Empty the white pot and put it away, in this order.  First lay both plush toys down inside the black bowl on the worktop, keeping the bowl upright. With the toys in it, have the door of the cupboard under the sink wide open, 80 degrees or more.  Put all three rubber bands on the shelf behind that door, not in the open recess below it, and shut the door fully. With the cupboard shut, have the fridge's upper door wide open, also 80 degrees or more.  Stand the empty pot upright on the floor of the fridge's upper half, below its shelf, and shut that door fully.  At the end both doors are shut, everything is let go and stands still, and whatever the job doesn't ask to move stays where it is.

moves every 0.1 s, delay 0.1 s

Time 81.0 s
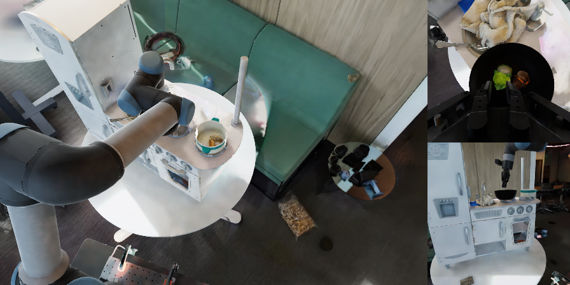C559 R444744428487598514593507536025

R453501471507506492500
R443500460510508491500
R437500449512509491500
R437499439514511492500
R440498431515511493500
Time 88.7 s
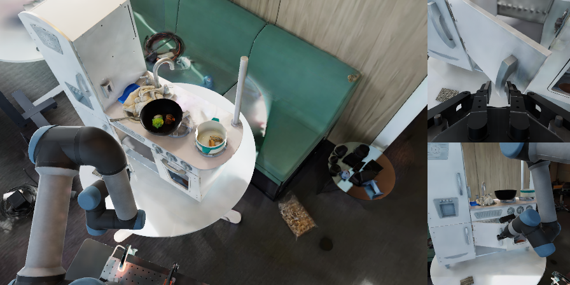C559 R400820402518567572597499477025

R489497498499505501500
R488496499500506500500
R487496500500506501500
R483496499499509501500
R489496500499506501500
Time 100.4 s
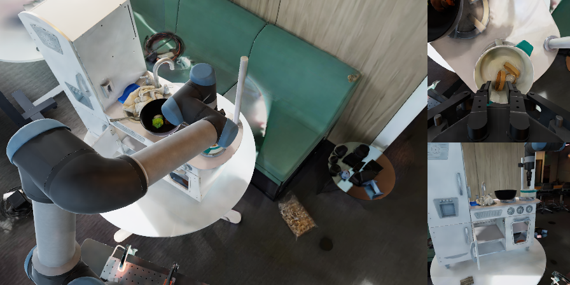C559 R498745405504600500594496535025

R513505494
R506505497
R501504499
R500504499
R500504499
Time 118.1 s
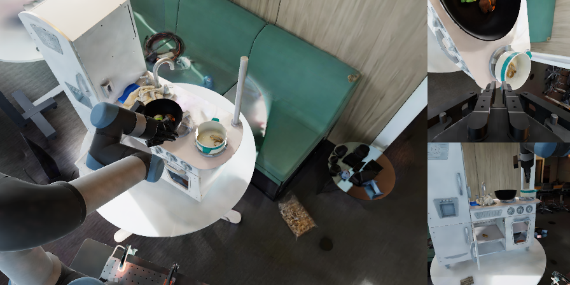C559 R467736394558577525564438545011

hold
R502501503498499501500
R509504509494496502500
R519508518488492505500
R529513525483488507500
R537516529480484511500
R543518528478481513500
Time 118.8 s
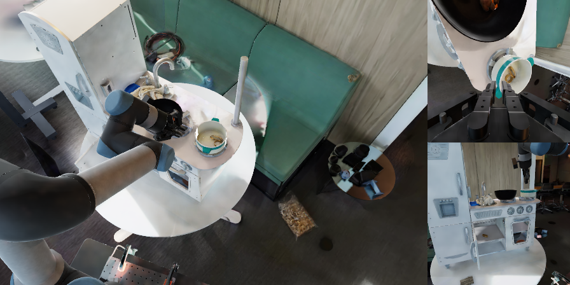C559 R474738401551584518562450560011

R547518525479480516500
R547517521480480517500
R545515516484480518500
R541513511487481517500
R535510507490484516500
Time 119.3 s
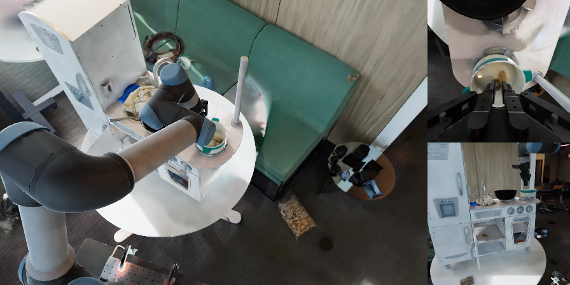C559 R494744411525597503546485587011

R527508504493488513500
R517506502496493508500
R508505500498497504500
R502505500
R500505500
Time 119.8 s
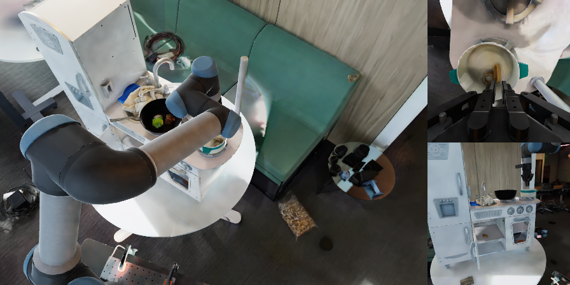C559 R503745412511599498535498594011

R500505500
R500504500
R500504500
R500503500
R500502500
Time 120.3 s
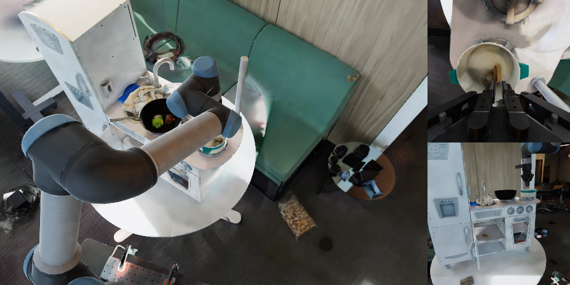C559 R503746412510599497535499594011

hold
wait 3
R500506500501499500500
R500512499503499500500
R499517499504499501500
R499517499503500501500
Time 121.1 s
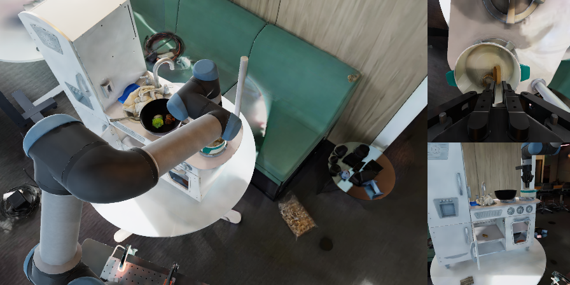C559 R503749412510599499534497594011

R499516499503500501500
R499517499503500501500
R499514499
R499514499
R500515499
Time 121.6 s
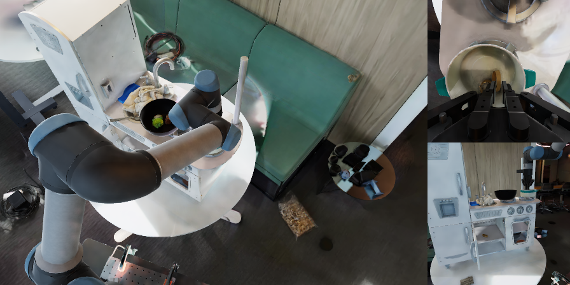C559 R503756412509600504534493594011

R500518499
R500514499
R499510499
R499508499
R499506499
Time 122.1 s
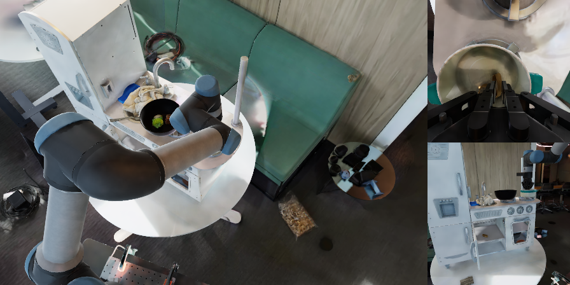C559 R503761412509600504534493594011

R499503499
hold
hold
R499501499500499500489
R499501499500499500489
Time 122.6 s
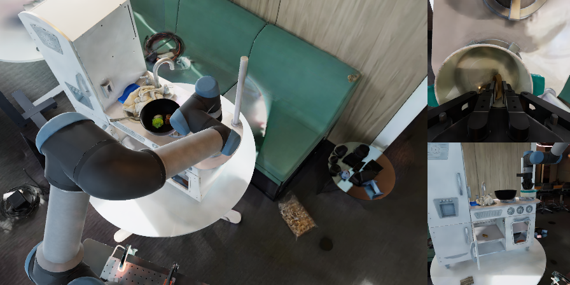C559 R503762412509600504534493594011

R499500500500500500490
hold
hold
hold
hold
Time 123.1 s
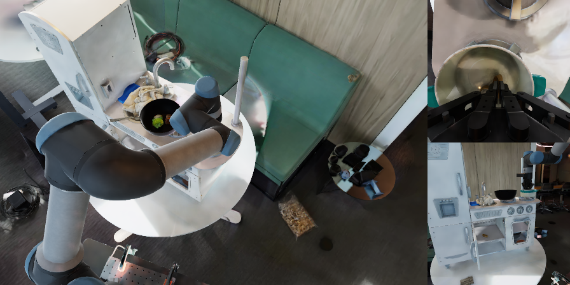C559 R503762412509600504534493594002

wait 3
R500494500
R500488500
R500482500
R501481500
R501480501
R501481501
R501480501
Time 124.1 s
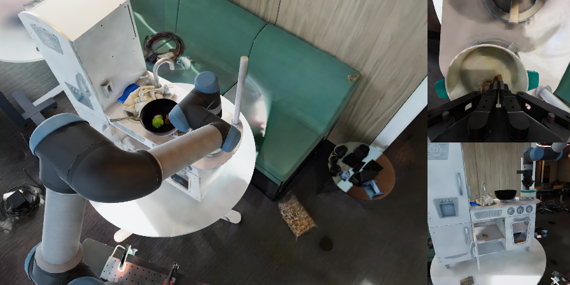C559 R502756412508600504534494594002

R501480500
R501480501
R501480501
R501480501
R501480501
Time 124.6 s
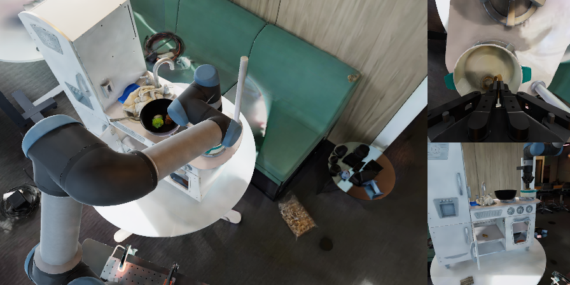C559 R502749412508600504534494594002

R501486501
R501492501
R501496500
R501496500
R501497500
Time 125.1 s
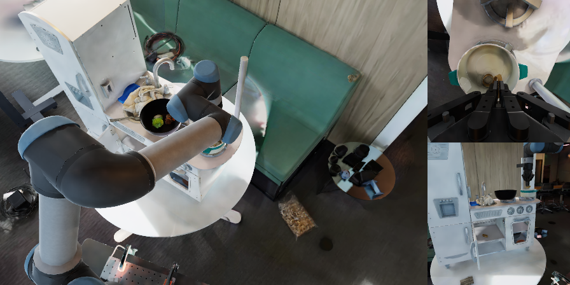C559 R502745412508600504534494594002

hold
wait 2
R497500500501501499498
R488499501503503499498
R474497502506507498498
R459496502509511499498
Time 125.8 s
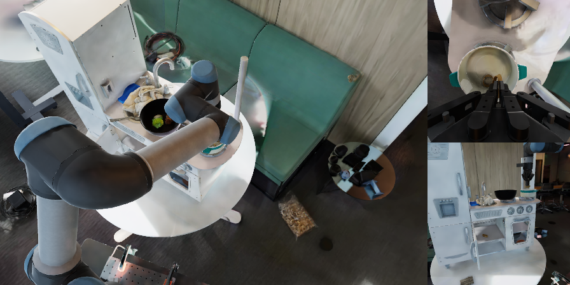C559 R500744412510599506536491593002

R446495500512515499498
R437494496515517500498
R430493492517518500498
R426493487518518502498
R425494482518518504498
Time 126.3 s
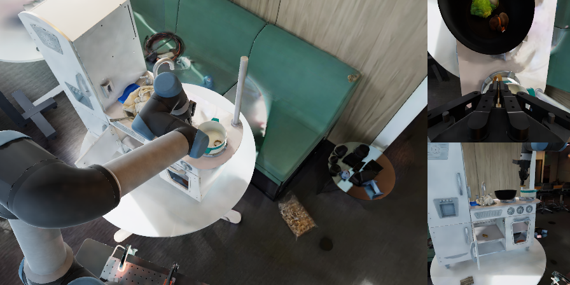C559 R475741411514596524556472578002

R427494478517517506498
R431495475516515507498
R438495474515513507498
R448497475513511507498
R461498480510509506498
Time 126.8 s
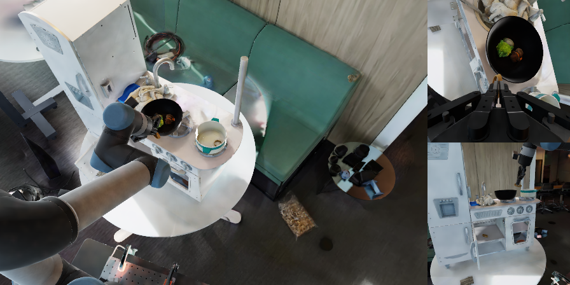C559 R445738400514589544575461553002

R475500487506505504498
R488501494502502502498
R496501498
hold
hold
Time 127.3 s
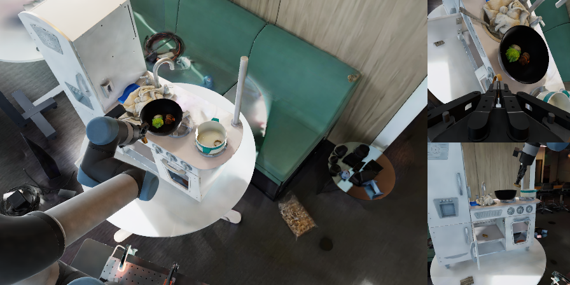C559 R437738396513586549580461546002

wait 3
R498506502500501500498
R495518508499504500498
R490536516498509500498
R484555522497514500498
R477571525498517500498
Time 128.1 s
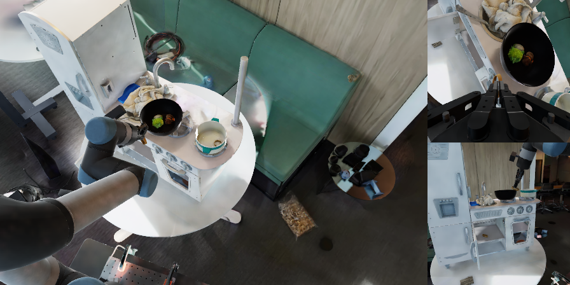C559 R434745399516587547583462541002

R470582523499519499498
R464588517501519498498
R460589509503519497498
R461585500504517497498
R465575494505515497498
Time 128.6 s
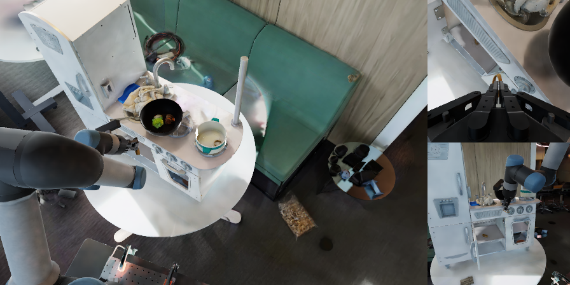C559 R420781407531585542590460515002

R473559490504511497498
R482539492503507498498
R492519495501503499498
R498506499
hold
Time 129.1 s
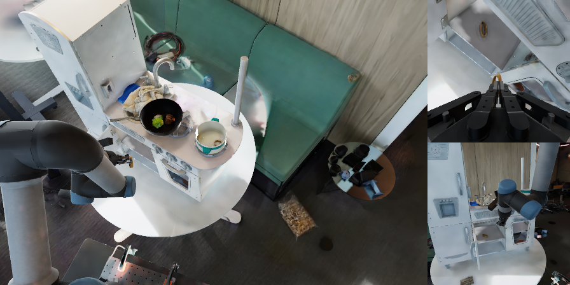C559 R410801404539582541590456501002

R500502499
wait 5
R502504508503502500498
R506512527510508502498
R512524550519516505498
R518536565528523508498
R523546567533527510498
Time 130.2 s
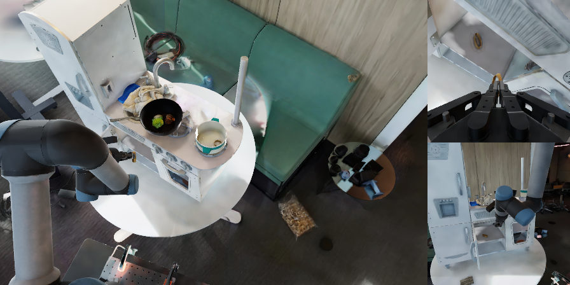C559 R413806416542577548591461483002

R524551558535527511498
R523550543533524512498
R519543527528519511498
R513529514519512508498
R507514506509506503498
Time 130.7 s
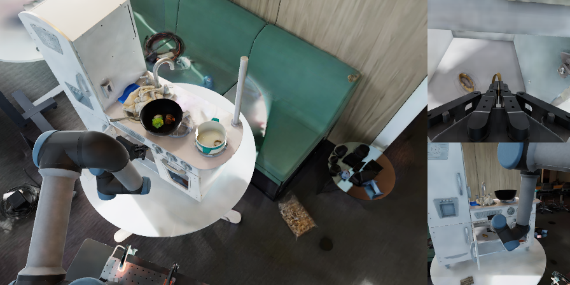C559 R422826437551557564580496440002

R503504501
hold
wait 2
R500503500
R500506500
R500507500
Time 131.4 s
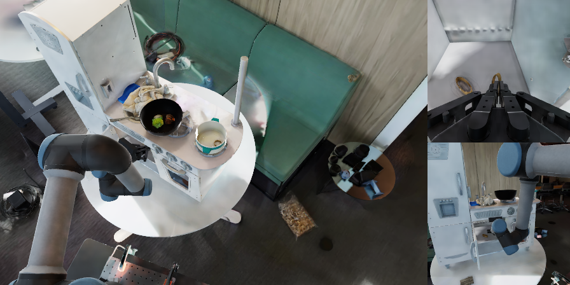C559 R423829438553554565578500437002

R500507500
R500504500
R500502500
hold
R500500500500500500514
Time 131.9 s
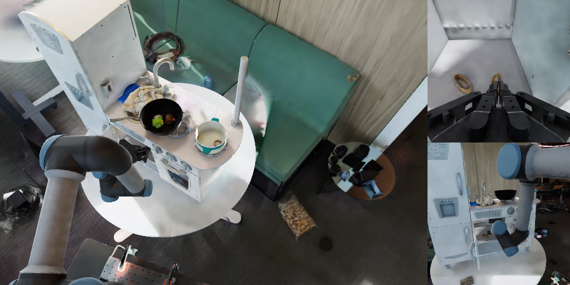C559 R423831438553554565578500437002

R501500500500500500510
R501500500500500500510
hold
R498495497500500500521
R496490495500500500521
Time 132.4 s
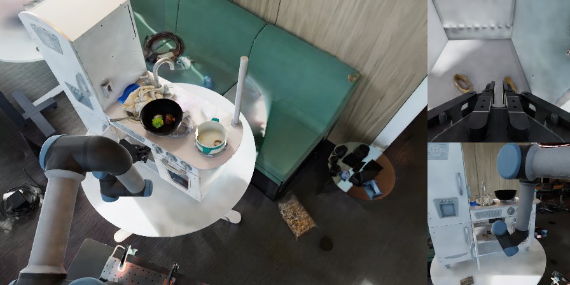C559 R423831438553554565578500437012

R494485493500500500520
R496488497500500500508
R498492500
R499496502
R500496502
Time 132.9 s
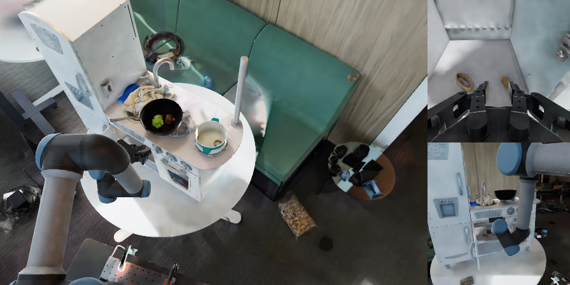C559 R421828435553555565578499437033

R500496502
R500497502
R500498501
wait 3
R498497497497499498500
R491490488489496493500
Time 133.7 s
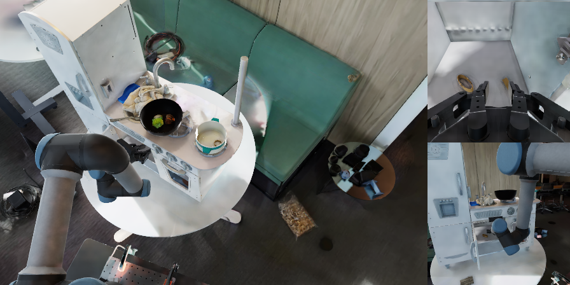C559 R421827436553555565578499437033

R483479473477492486500
R477469458467487479500
R476461444461484475500
R478457436460481473500
R482457435462482475500
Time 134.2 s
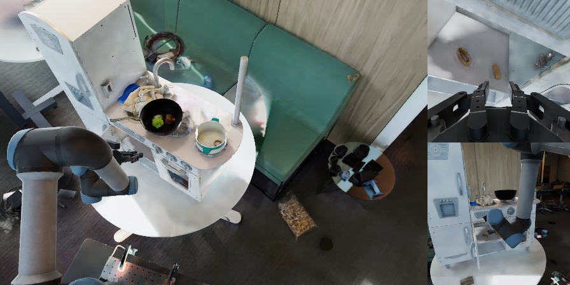C559 R414818422558563551581462455033

R487463444468484479500
R493475462479490486500
R497489482490495493500
R499498495497498498500
hold
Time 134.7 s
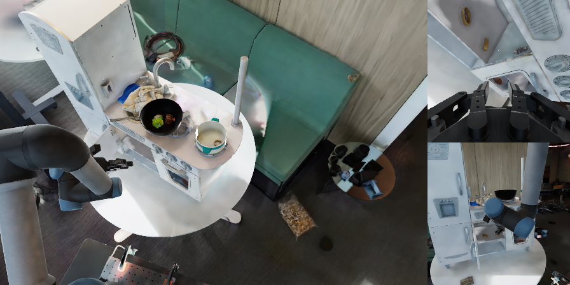C559 R409804401568564537570429495033

hold
hold
hold
R502498500498499499500
R507490503495498498500
R514478506489496495500
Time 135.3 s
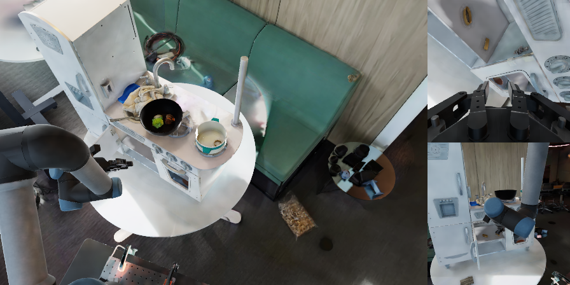C559 R410803401568564537569428497033

R523465508484494493500
R530455508478492492500
R536446506474491492500
R540438501471490492500
R543432496469489492500
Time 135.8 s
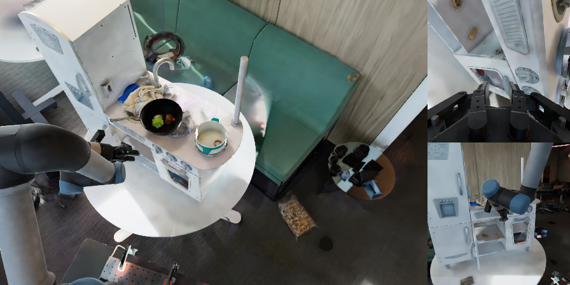C559 R421786404571565525560425527033

R545429489468488493500
R544430483468488494500
R542432477469489496500
R538437473471490498500
R533443472474491499500
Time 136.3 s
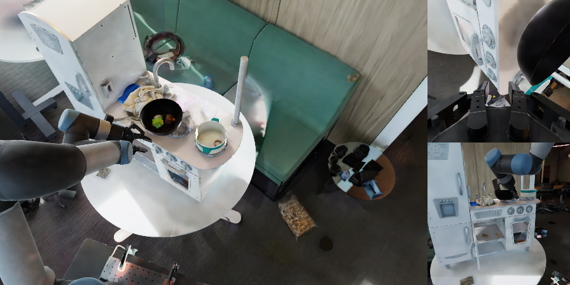C559 R440755397575566505544444570033

R526453473478492500500
R519465478483494500500
R512478485489496501500
R506490494495498500500
R502497499
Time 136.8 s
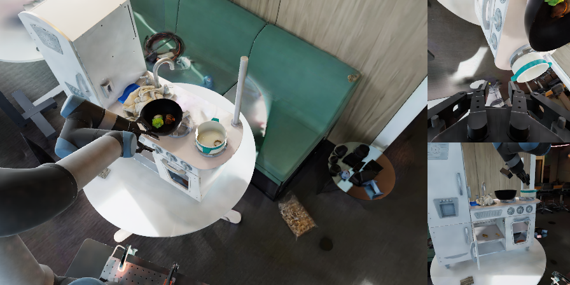C559 R450738387575566494536466587033

hold
hold
hold
R506503504499501502500
R524507514495501507500
R549512527491501514500
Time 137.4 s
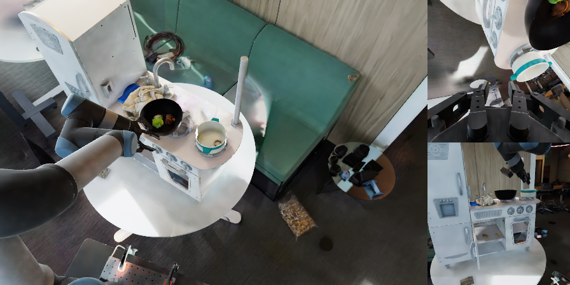C559 R451738388574566493537468587033

R574516537488500519500
R591518538489499523500
R601518533491498524500
R599516523494497522500
R585513514497496518500
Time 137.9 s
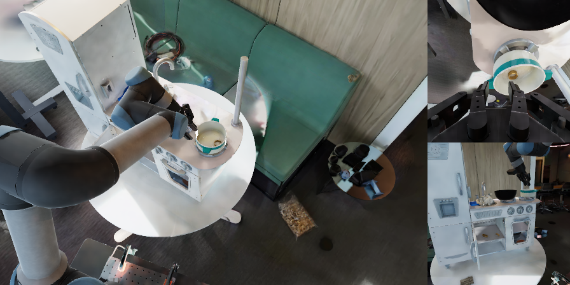C559 R486744403551584483542493591033

R558510506499497512500
R527506502500499506500
R507504500
R500502500
R500502499
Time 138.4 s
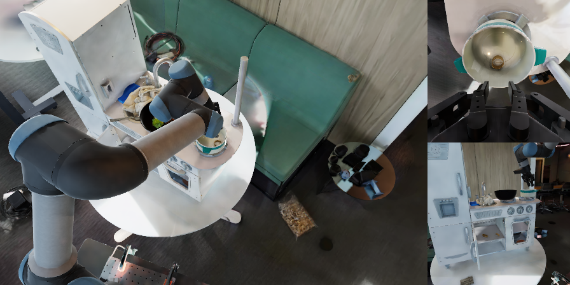C559 R505746406540590483540500592033

R500503500
R500502500
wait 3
R500506500500501500500
R499512499500503500500
R499517499501505501500
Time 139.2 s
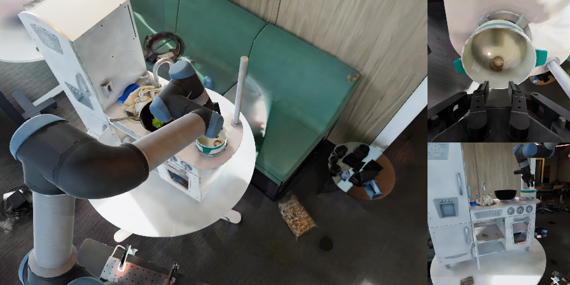C559 R505748406539590482540500592033

R498517499501505501500
R498518499501505501500
R498518499501505501500
R499519499501505501500
R499516499501504501500
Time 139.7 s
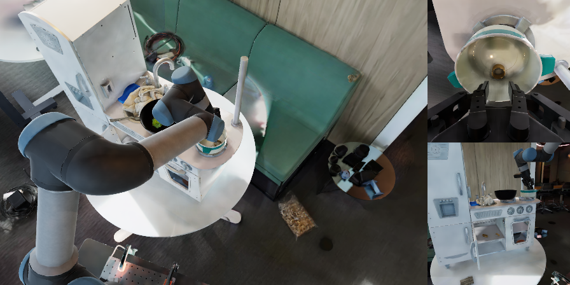C559 R505755406537591481547500588033

R499516499
R499516499
R499519500
R499515499
R499511499
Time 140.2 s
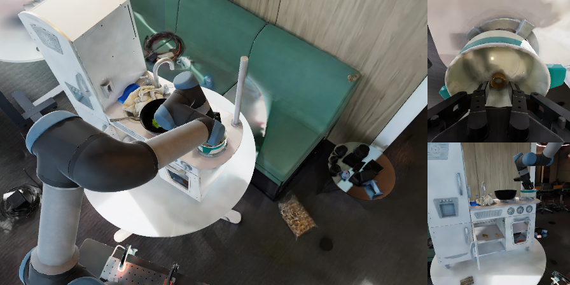C559 R505762406536591481549499587033

R499508499
R500506500
R500504500
R499502499
R499502499
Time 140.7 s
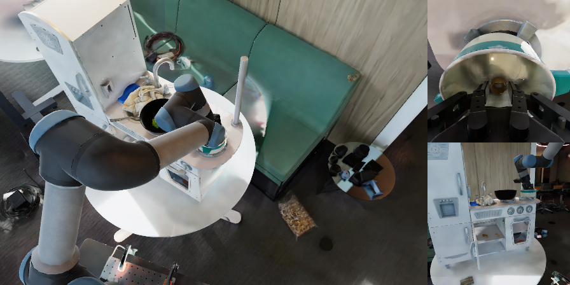C559 R505764405536591480549499587033

R499501500500501500490
R500500500500501500490
R500500500500500500491
hold
hold
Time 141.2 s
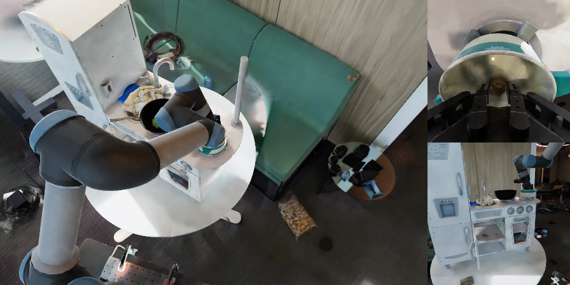C559 R505764405536591480549499587025

hold
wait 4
R500494500
R500488500
R500483500
R500481500
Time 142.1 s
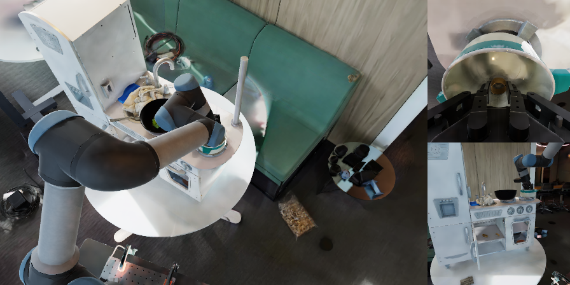C559 R505763405536591480549500587025

R501480501
R501479502
R501478502
R501477502
R501477502
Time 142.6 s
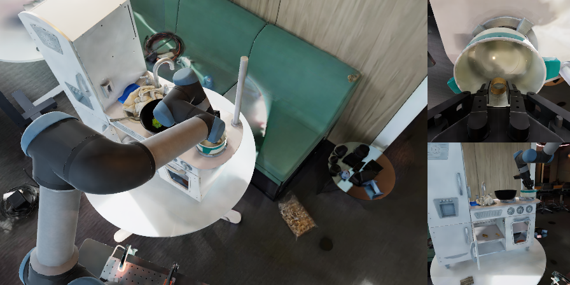C559 R504756405535591480549501587025

R501478502
R501478502
R501478502
R502483502
R501489502
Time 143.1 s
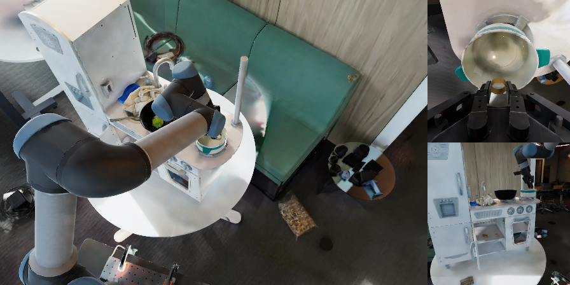C559 R504749405535591480549501587025

R501494502
R501494502
R501494502
R501494502
R501496501
R501498501
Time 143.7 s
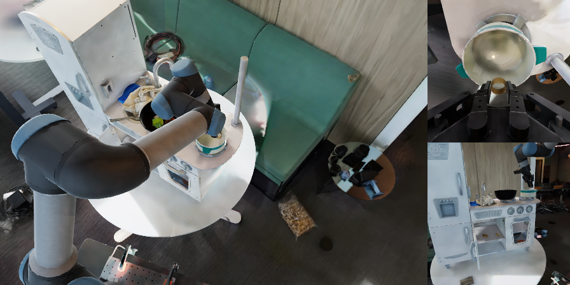C559 R504747405535591480549500587024

hold
hold
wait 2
R492499498503503500500
R470495493510509500500
R443490485520516501500
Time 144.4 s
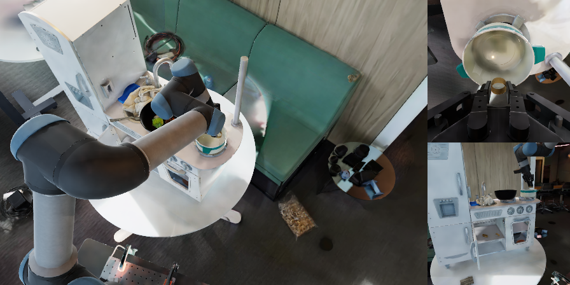C559 R503746405535592482551498586024

R421488476527522502500
R415489471529524504500
R422492471525521506500
R446495479517514505500
R474498489508507503500
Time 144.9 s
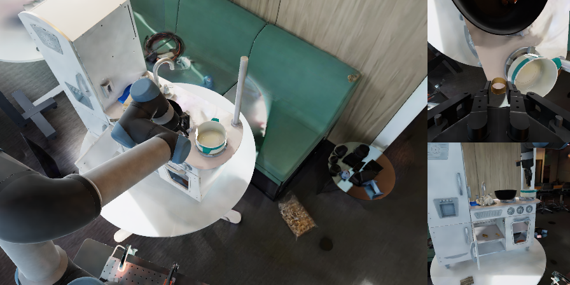C559 R473742395529596505573474563024

R493501497502502501500
hold
hold
hold
hold
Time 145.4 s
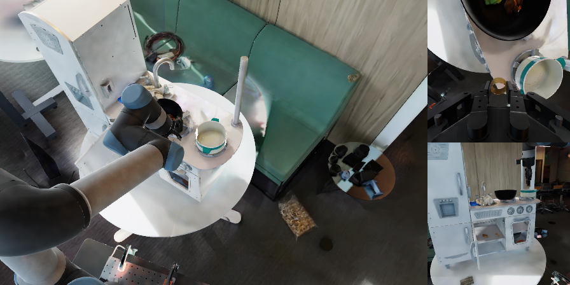C559 R467741393527596511577472557024

hold
R495508501499501498500
R482526506498503494500
R462550511498504488500
R441571512499505481500
R425579505503505476500
R416577494507505474500
